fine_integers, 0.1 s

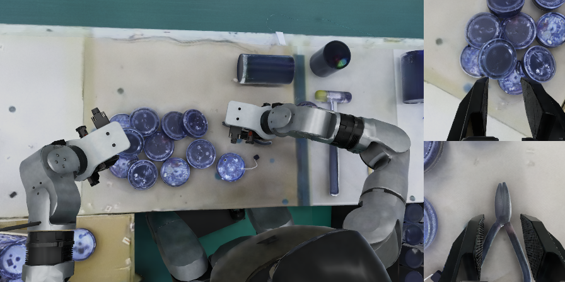R 245 -89 14, 19 34 -92, 85 -52 -1, 32. L 280 176 123, 6 -49 -87, -99 -15 1, 28. Camera 212 137 863, 3 -18 -98, -35 -92 16
24522,-8872,1368,-25220,-14143,-5010,3171,28019,17566,12267,20789,-17919,5426,2799

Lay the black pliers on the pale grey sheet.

24419,-8891,952,-25199,-14244,-4935,3276,28014,17555,12272,20764,-17934,5424,2826
